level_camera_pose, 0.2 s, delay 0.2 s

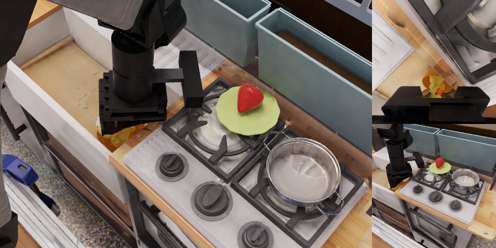R -131 627 420, -10 99 -3, 11 -2 -99, 23. Camera 598, 0 83 56, 100 0 0
R467657355490599497511498401023

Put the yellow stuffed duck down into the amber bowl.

R467657355490599497511498401042
